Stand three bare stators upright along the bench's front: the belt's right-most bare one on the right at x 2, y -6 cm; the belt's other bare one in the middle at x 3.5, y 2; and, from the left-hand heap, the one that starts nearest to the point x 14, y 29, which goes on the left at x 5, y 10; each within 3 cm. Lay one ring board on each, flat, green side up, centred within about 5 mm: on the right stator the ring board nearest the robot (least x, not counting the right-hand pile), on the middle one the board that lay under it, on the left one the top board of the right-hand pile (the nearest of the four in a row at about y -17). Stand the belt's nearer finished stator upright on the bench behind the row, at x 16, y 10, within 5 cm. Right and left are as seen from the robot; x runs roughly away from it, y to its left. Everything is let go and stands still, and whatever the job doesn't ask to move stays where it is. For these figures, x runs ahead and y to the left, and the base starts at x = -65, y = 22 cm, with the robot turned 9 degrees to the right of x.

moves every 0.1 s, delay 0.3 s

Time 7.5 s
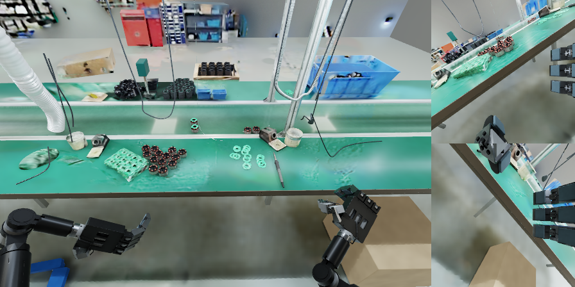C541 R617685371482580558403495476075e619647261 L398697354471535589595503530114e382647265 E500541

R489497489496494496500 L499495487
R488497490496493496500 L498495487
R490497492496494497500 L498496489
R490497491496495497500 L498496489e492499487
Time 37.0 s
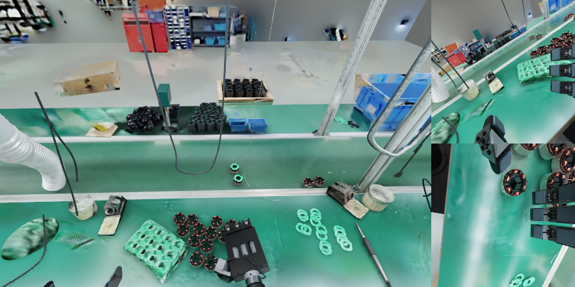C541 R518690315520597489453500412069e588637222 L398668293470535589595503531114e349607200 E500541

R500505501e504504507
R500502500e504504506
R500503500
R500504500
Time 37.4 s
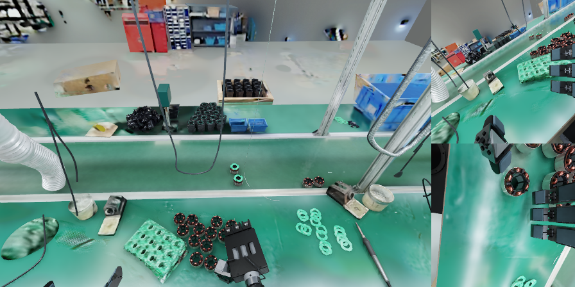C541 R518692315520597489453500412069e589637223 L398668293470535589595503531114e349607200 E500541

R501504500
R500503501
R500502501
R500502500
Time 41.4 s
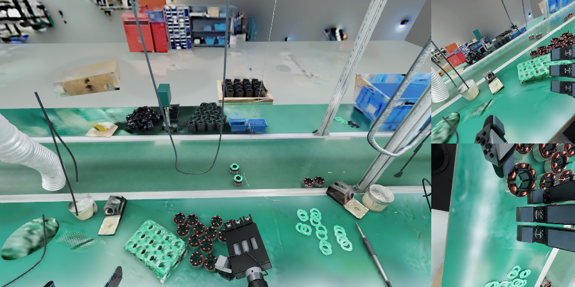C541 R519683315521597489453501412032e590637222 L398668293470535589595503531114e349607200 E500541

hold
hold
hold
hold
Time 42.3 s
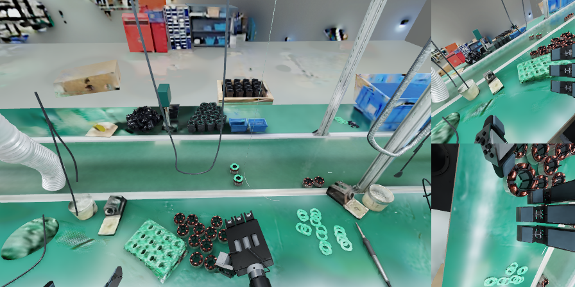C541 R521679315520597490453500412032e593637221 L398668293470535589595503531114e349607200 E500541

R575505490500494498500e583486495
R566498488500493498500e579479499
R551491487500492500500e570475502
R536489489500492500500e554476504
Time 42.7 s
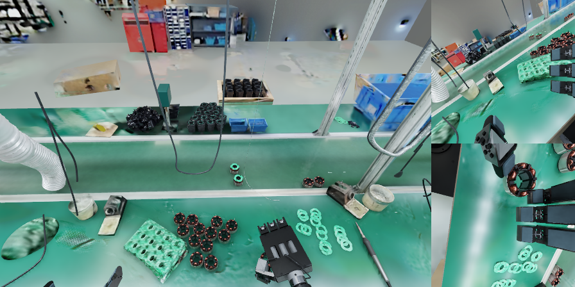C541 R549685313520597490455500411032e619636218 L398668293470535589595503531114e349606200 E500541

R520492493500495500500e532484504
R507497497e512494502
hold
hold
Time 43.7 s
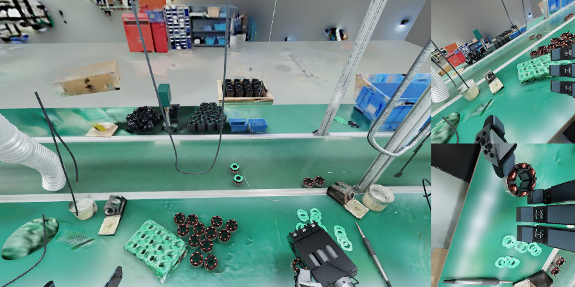C541 R569682308521597492465500406032e647626219 L398668293470535589595503531114e349606200 E500541

R500509501
R500508501
R500509500
R500508500
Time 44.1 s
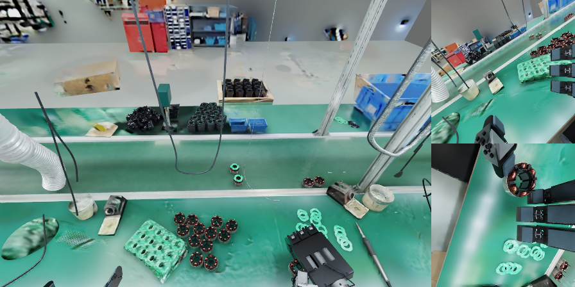C541 R568687308521598492465500406032e647627221 L398668293470535589595503531114e349606200 E500541

R500507501
R500506501
R501506500
R500506500
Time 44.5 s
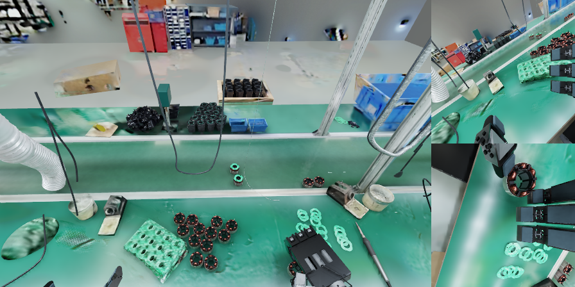C541 R568690308521598492465500406032e647628222 L398668293470535589595503531114e349606200 E500541

R500505500
R500504500
R500503500
R500503500
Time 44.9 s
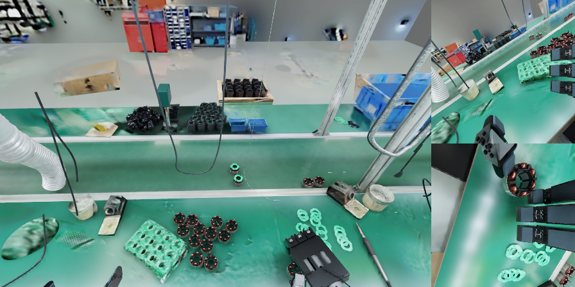C541 R568692308521598492465500406032e647629223 L398668293470535589595503531114e349606200 E500541

R500503500
R500503500
R500503500
R500503500
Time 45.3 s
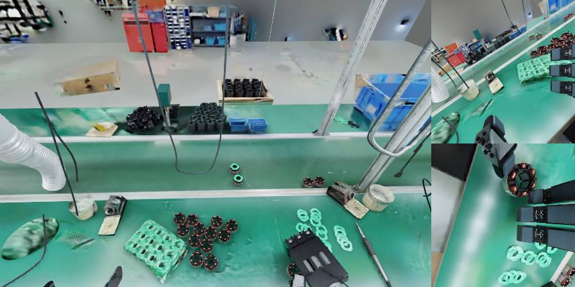C541 R568694308521598492465500406032e646629223 L398668293470535589595503531114e349606200 E500541

R500503500
R500503500
R500502500
R500502500
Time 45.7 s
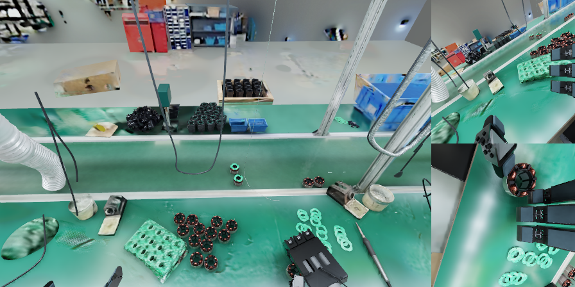C541 R568695308521597492465500406032e646629224 L398668293470535589595503531114e349606200 E500541

R500503500
R500503500
R500503500
hold
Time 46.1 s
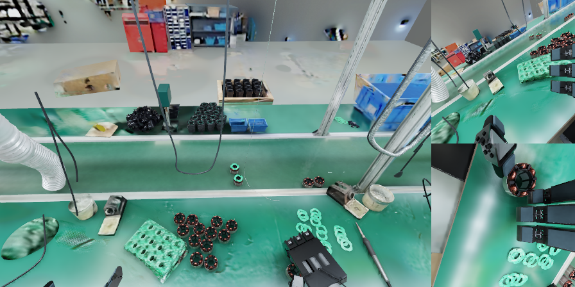C541 R568696308521597492465500406032e646629224 L398668293470535589595503531114e349606200 E500541

hold
hold
hold
R500500500500500500540
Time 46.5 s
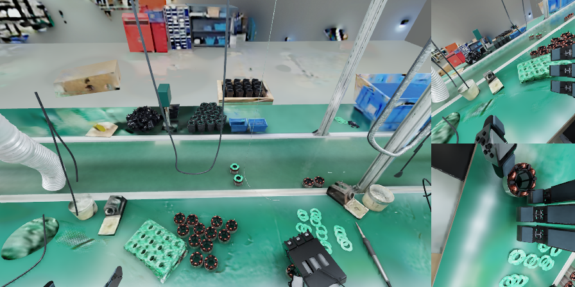C541 R568697308521598492465500406032e646630225 L398668293470535589595503531114e349606200 E500541

R500500500500500500540
R500500500500500500539
R500500500500500500526
R500500500500500500509
hold
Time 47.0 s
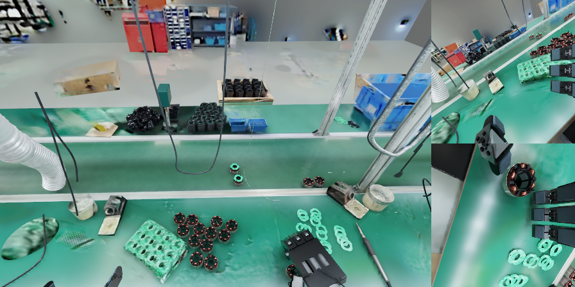C541 R568697308521598493465500406079e646630225 L398668293470535589595503531114e349606200 E500541

hold
hold
hold
R500498500
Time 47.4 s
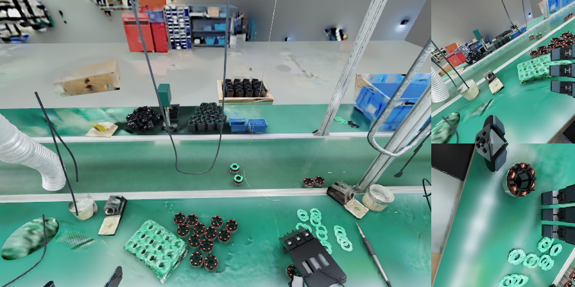C541 R568697308521598493465500406097e646630225 L398668293470535589595503531114e349606200 E500541

R500495500
R500493500
R500493500
R500491500
R500488500
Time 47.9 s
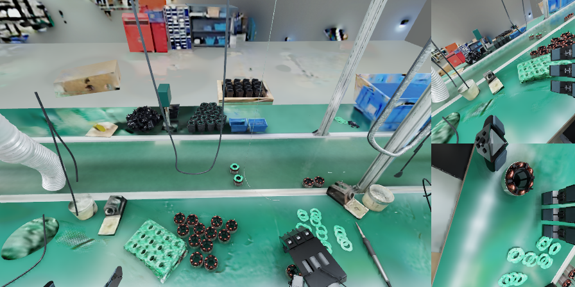C541 R568696308521597493465501406097e646630224 L398668293470535589595503531114e349606200 E500541

R500486499
R500486499
R500487500
R500486500
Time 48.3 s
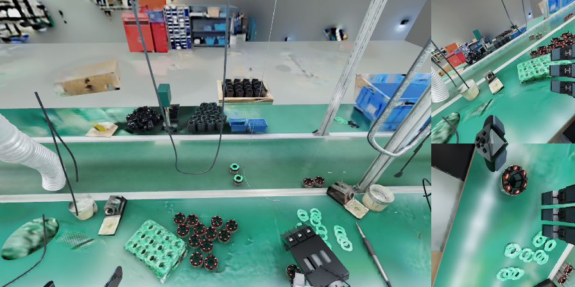C541 R569691308521597493465501406097e647628223 L398668293470535589595503531114e349606200 E500541

R500486499
R500486499
R500486500
R499486500
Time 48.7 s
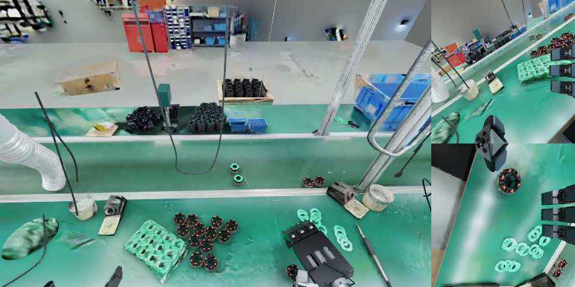C541 R569685309522597493465501406097e647627221 L398668293470535589595503531114e349606200 E500541

R499493499
R500499499
R500500500
hold
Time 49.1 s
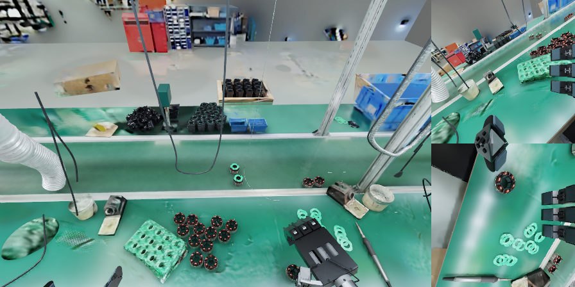C541 R569679308522597493465501406097e647626218 L398668293470535589595503531114e349606200 E500541

hold
R507502508501503500500e497502501
R526508529503513499500e490509505
R552513551506526499500e480517510
R572512562510536501500e473522515
R588509562513541502500e467524520
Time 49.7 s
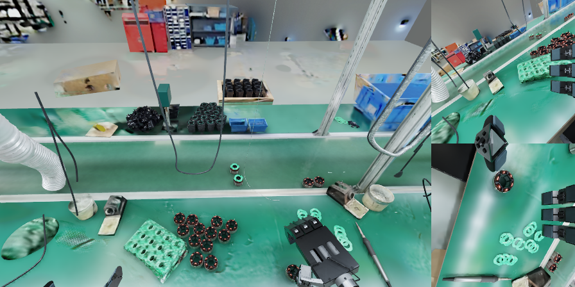C541 R571680311521598493461502408097e646627219 L398668293470535589595503531114e349606200 E500541

R591503549514542502500e466522522
R588500533515541501500e465521524
R573498517514535501500e468516523
R554498505511527500500e475512518
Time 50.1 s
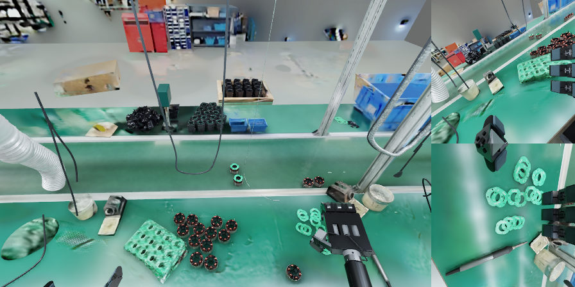C541 R604685335516599498419512442097e635635225 L398668293470535589595503531114e349606200 E500541

R531499500506516500500e484507512
R511500500502506500500e493503505
hold
hold
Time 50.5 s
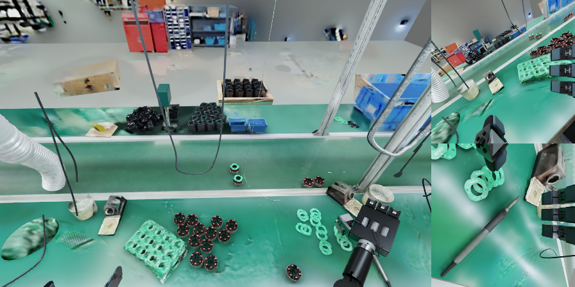C541 R632684342517598508402518487097e623641233 L398668293470535589595503531114e349607200 E500541

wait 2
R500503499
R500506498
R500506498
R500506499
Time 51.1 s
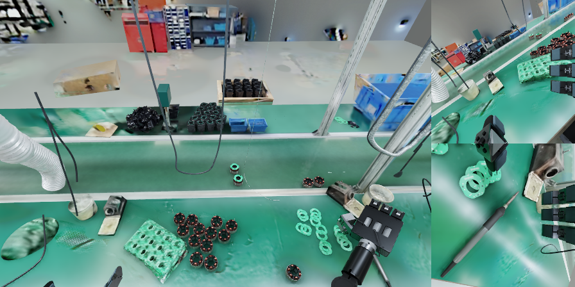C541 R634684342517598508402518490097e622642234 L398668293470535589595503531114e349607200 E500541

R500505499
R500505499
R500504499
R501503499
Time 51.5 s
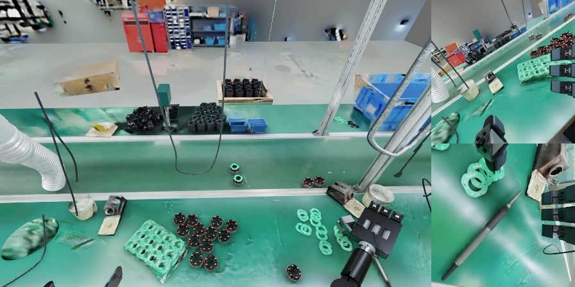C541 R634687341517598508402518491097e622642234 L398668293470535589595503531114e349607200 E500541

R501503499
R500504499
R500503499
R500503499
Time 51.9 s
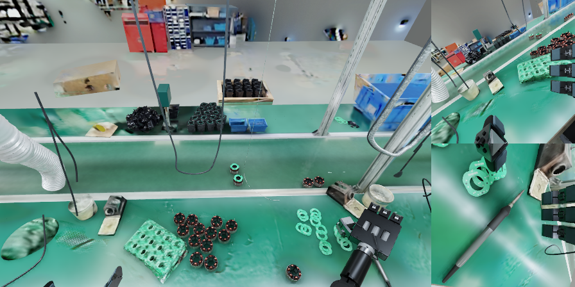C541 R634688341517598508402518491097e621642235 L398668293470535589595503531114e349607200 E500541

R500503500
R500503500
R500502499
R500502499
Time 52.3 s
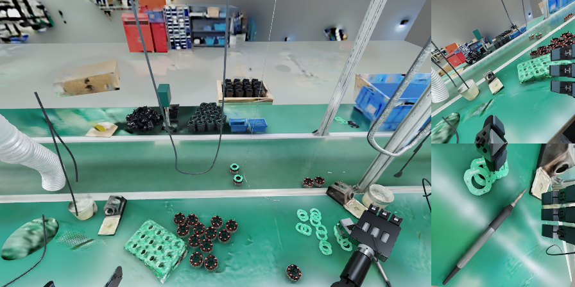C541 R634690340517598508402518491097e621642235 L398668293470535589595503531114e349607200 E500541

R500503499
R500503499
R500503499
R500502500
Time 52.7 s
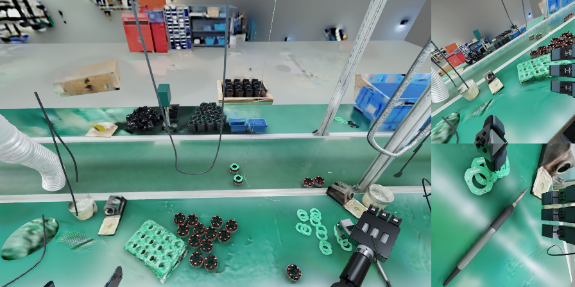C541 R634691340517598508402518491097e621642235 L398668293470535589595503531114e349607200 E500541

R500502500
hold
hold
hold
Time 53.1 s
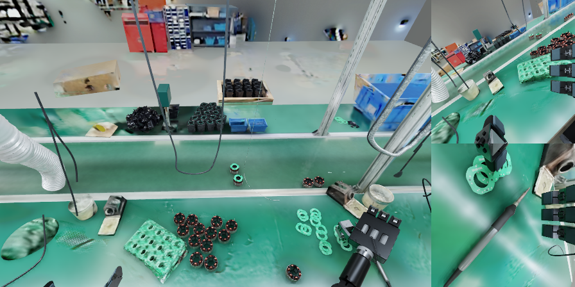C541 R634692340517598508402518491097e621642235 L398668293470535589595503531114e349607200 E500541

hold
R501502494
R503504489
R504504486
R503504486
R502506490
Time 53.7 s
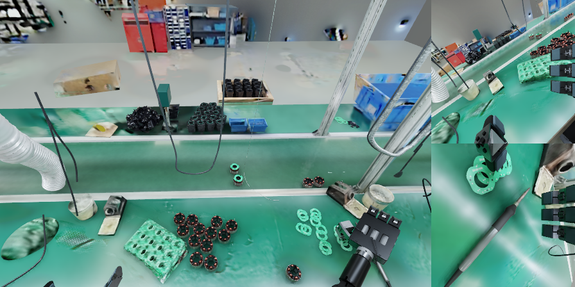C541 R634692339517598509402518491097e621642234 L398668293470535589595503531114e349607200 E500541

R501507492
R501506496
R500504499
R500503500
